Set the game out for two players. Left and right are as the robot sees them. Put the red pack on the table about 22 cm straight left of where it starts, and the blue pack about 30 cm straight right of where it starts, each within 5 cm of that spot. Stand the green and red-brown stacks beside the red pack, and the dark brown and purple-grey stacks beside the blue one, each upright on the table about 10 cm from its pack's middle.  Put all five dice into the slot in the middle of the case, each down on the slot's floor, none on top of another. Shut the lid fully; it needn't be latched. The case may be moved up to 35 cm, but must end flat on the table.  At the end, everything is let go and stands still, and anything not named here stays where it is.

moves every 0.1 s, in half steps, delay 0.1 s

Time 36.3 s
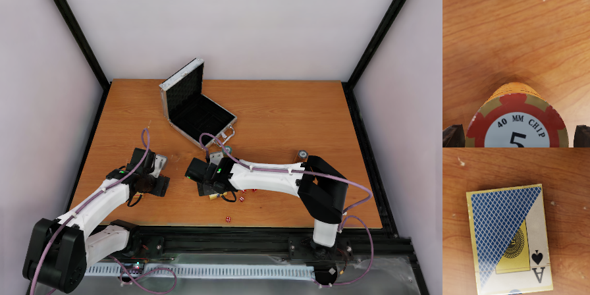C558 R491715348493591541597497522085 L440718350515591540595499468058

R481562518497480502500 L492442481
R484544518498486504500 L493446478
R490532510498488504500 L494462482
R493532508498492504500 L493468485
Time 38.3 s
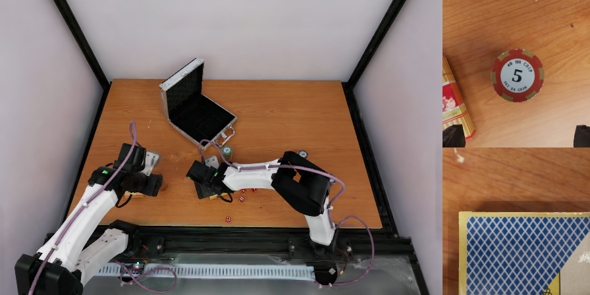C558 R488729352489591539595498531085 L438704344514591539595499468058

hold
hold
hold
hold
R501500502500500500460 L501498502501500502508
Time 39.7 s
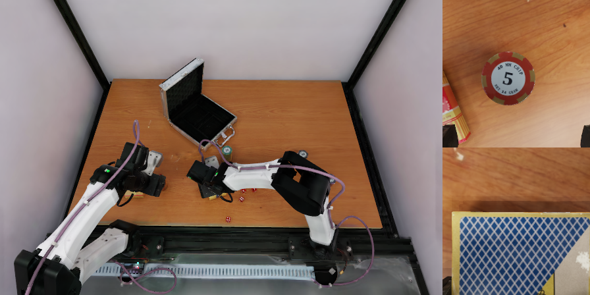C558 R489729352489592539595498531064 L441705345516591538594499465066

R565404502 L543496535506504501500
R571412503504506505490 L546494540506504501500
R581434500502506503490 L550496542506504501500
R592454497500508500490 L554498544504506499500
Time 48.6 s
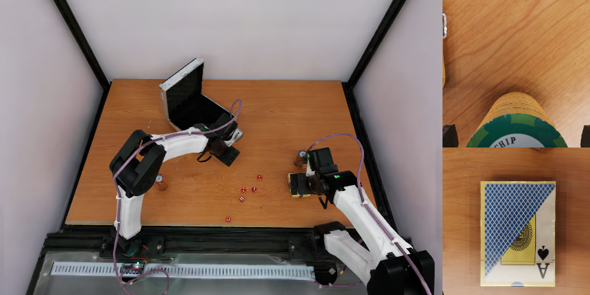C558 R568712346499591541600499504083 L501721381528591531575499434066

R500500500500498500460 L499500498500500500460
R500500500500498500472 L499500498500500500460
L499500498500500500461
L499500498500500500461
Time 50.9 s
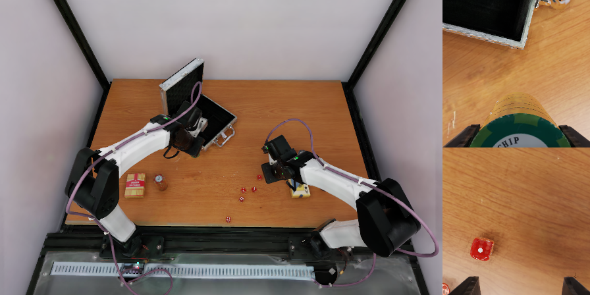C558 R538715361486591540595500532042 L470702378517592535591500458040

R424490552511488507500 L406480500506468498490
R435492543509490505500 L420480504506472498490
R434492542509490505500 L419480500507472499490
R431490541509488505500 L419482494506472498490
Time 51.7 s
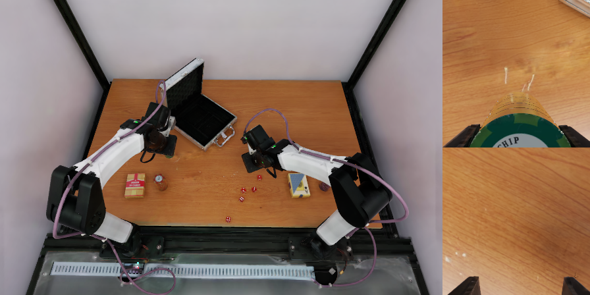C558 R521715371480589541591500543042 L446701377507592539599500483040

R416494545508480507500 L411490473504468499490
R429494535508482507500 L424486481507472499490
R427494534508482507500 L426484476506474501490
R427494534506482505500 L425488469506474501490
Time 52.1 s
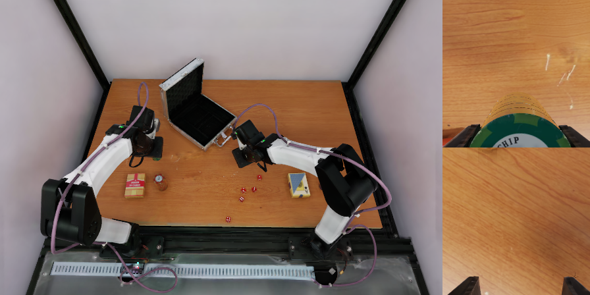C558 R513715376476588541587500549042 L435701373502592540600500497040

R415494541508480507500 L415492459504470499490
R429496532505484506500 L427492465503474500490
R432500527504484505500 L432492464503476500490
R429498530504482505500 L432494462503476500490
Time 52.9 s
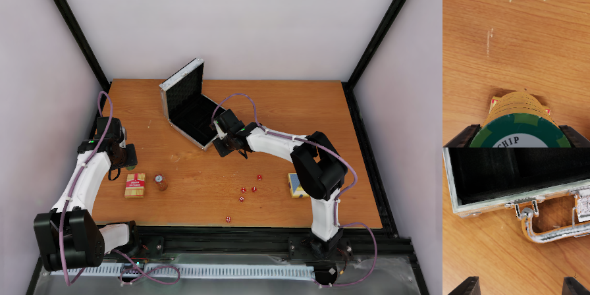C558 R494714388468585542579500561042 L413700363490591540597500526040

R422506527501480502500 L424514455500476500490
R438510518501482502500 L439508467503482500490
R438516515500482500500 L448520475504484502490
R438522515500480500500 L452536477506484501490
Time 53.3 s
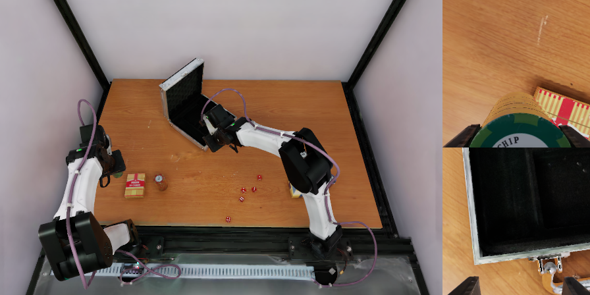C558 R485715393464584541575499566042 L402703356484592536592501539040

R427522524501480502500 L447548478506482501490
R438522515500482503500 L452536487508484501490
R455532504498486501500 L464530503511494504490
R467534500497488500500 L475530514512502503490
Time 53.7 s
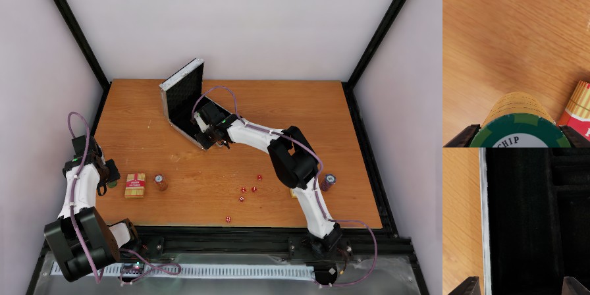C558 R476718397461583539570499571042 L396711351481593532587501549040

R470534501498492501500 L480534513510504503490
R468534502498492501500 L481534512508504501490
R472528499500494503500 L483526514508504501490
R471520502501494504500 L485520514510504503490
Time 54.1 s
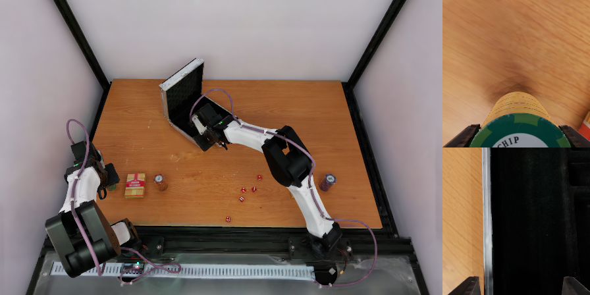C558 R475723397462585537568499573042 L394717350481593533587501549040

R471514502502494506500 L487516513510504503490
R471510505502494506500 L489514511508504501490
R469510506503494508500 L487514510508504501490
R469510506503494508500 L487516510507504499490
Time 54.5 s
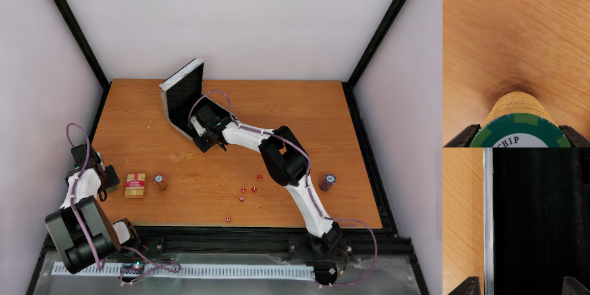C558 R474725398462585536568499573042 L392719351480592534587501549040

R472508504504494505500 L492512509506504501490
R474504502504496505500 L495506509506504501490
R476500501504496505500 L497502510506504501490
R478500502502496506500 L499502506506504501490
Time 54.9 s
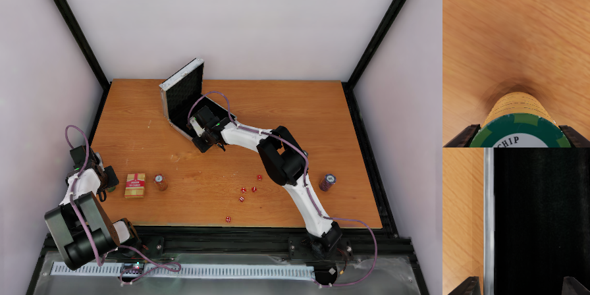C558 R473727398461585536567499574042 L392721351480592534587501549040

R481500502502496506500 L499502506
R481500502502498506500 L499502506
R483500501504498505500 L500502503
R487500500
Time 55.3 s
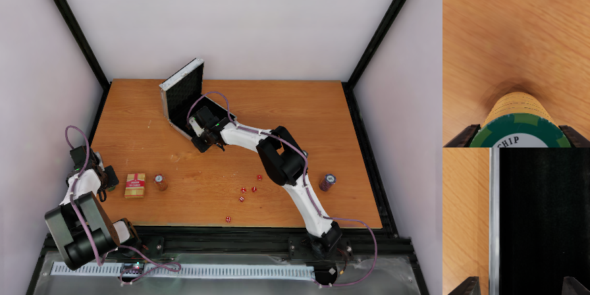C558 R472727398460584536567499575042 L391721352480591536588500548040

R490498500
R496498501
L503502498
L502502496
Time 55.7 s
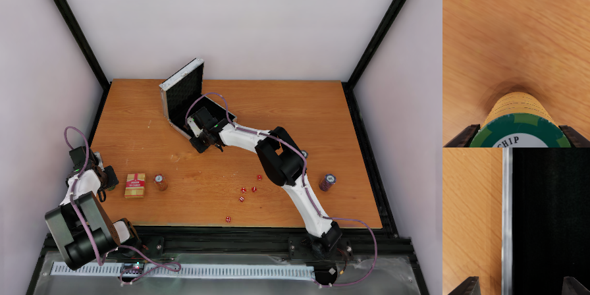C558 R470726398459583537566499575042 L391721352480591537588500547040

L502502496
hold
L503502498
hold
R503502500498500501460 L500502497499498498520
R503502500498500501460 L502502499499498498520
R503502500498500501475 L503502498499500498519
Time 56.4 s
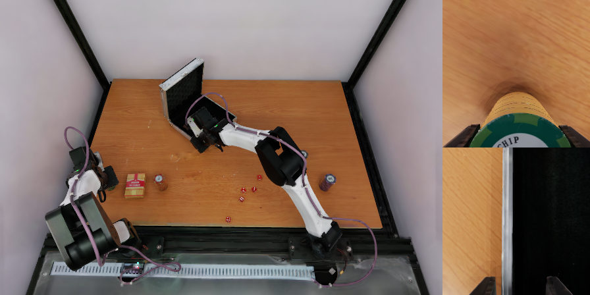C558 R470726398458583537565499576013 L391721352480590538588500547057

R504502502499502498487 L500502497
R503502500499502498487
R502502499499502498487
hold
R512502480 L500494497
R522502460 L502486499
R532502440 L502478496
R540502421 L502470499
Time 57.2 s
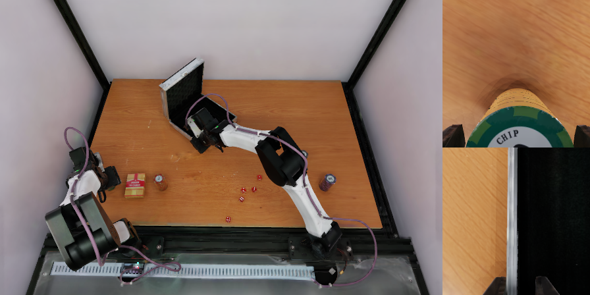C558 R471726397457581539566498576014 L392721351481591536588499547058

R542502411494502495490 L500460500
R540502408492500496490 L497456502
R540502408493500498490 L500454500
R540502408493502498490 L502456496
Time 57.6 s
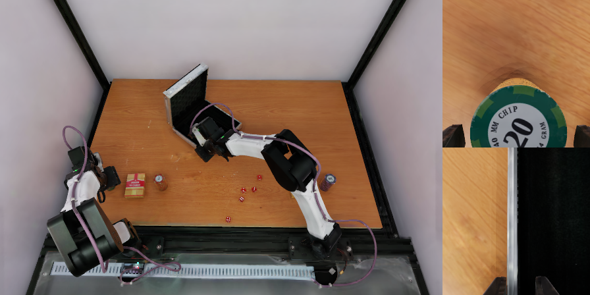C558 R475726388458582539565498576014 L392718350481591536588499547058

R540500408493502498490 L504452492
R540500408493502498490 L504448489
R538500412493502498490 L506448488
R535500422493502498490 L506452488
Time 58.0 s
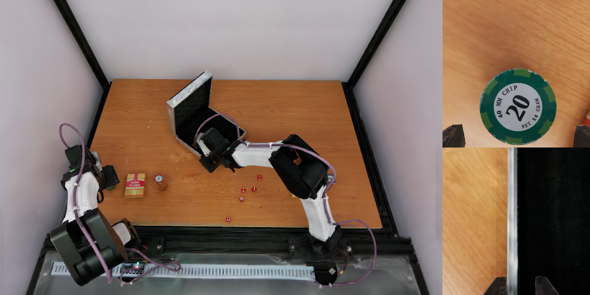C558 R480726375458582539565498576013 L393712348481591537588499548058

R531500433493502498490 L507460489
R523498452494502499490 L504470495
R522498457494502499490 L502472496
R521498458 L500472497
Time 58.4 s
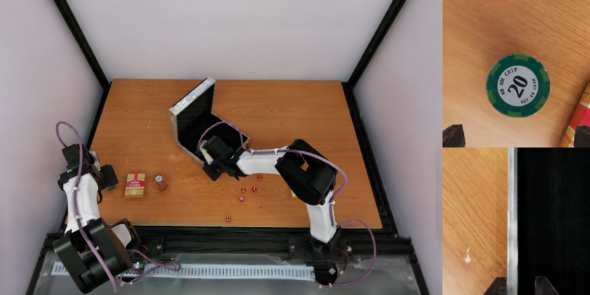C558 R483726370458582538565498576013 L395709346481591536588499548058

R522498457 L500470500
R522498457 L498468501
R521498458 L498470501
R521498458 L498470501
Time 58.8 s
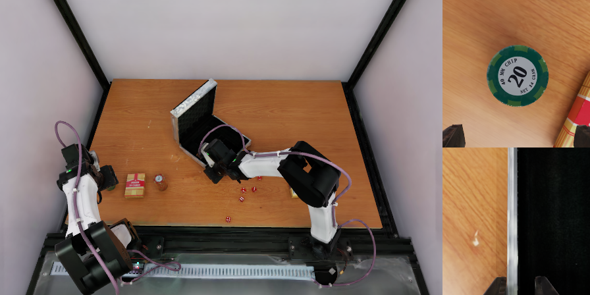C558 R484726367458582538565498576013 L395708345481591536588499548058

R521498458 L497470502
R519498465 L496472505
R515498471 L496476505
R513498475 L496478505
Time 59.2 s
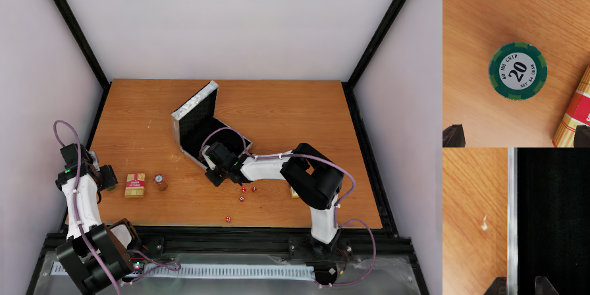C558 R485726365458582538565498576013 L395706345482592536588499548058

R514498476 L495478506
R514498476 L496478508
R514498476 L496482508
R511498479 L498490504
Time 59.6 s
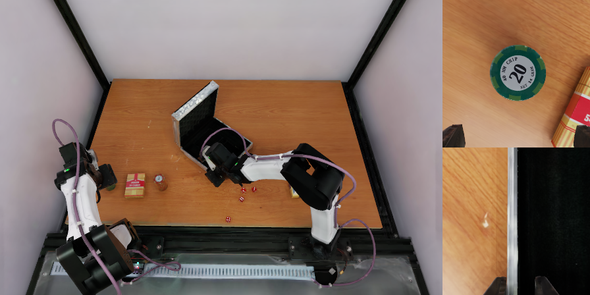C558 R486726364458582538565498576013 L395704346481591537588499548058

R507498487
R504498495
R503498498
hold
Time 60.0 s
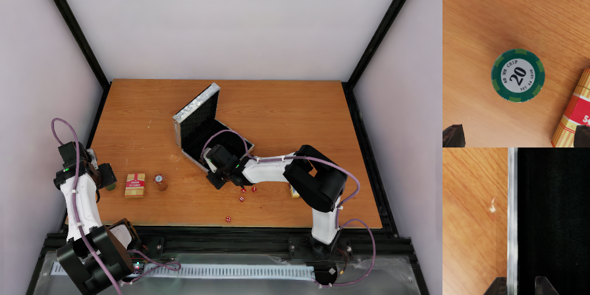C558 R486726362458583537565499576013 L395704345481591537588499547058

hold
hold
hold
hold
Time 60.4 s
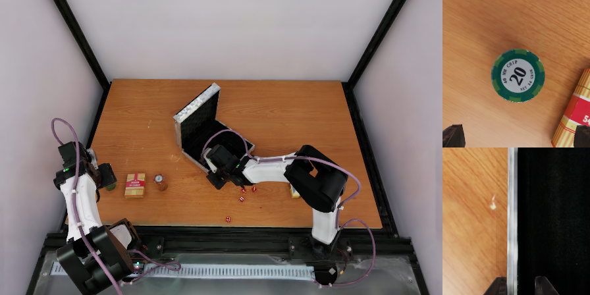C558 R487726362459583537565499576013 L395704345481591537588499547058

R498498501500502500521
R498498501500502500521
R498498501500500500519
R498496507504498499500
R496496508507496499500
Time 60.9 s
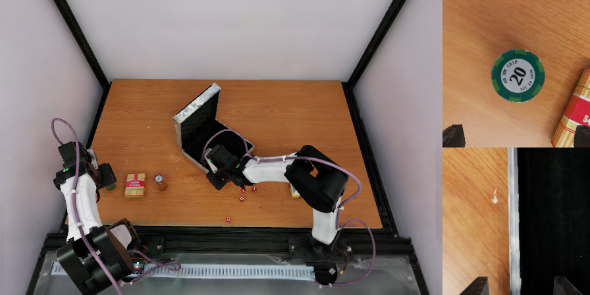C558 R487726361459584535567502574033 L395704345481591537588499547058

R496496508507496499500
R496484508507496499500
R495472506507496499500
R516454495504500499500
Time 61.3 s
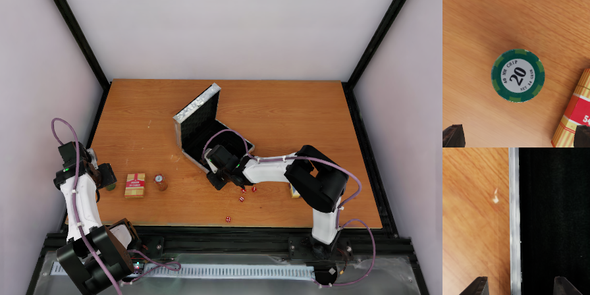C558 R487726361459584535567502575033 L395704345481591537588499547058

R538440483502506496500
R561446468497514492500
R582470456493522488500
R587504452486526483500
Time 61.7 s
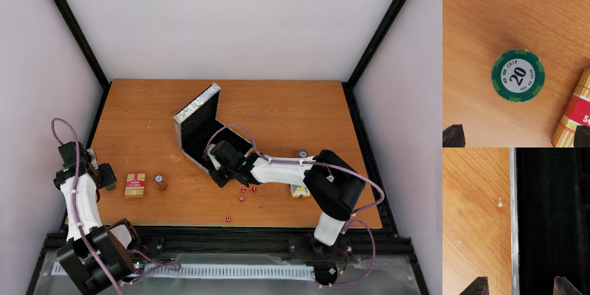C558 R492714358457582538569502573033 L395704345481591537588499547058

R592524449484530479500
R590526453484530479500
R588522454485530481500
R568516467491524485500
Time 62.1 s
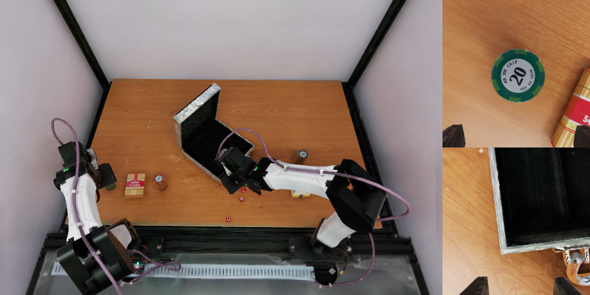C558 R503714351467587536577503564033 L395704345481591537588499547058

R558518473492522486500
R553522477493520488500
R553526477492518486500
R548520480495516486500
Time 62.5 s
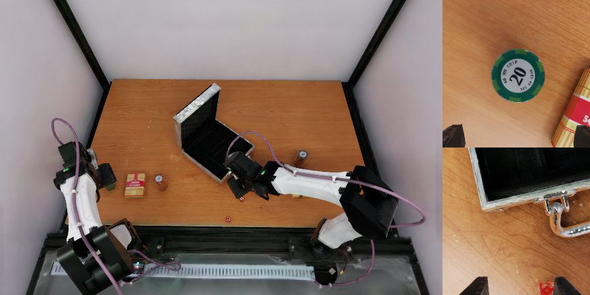C558 R509715347471589536581503558033 L395704345481591537588499547058

R539516485496514488500
R536518485497512490500
R535518486497510490500
R535518486497510490500
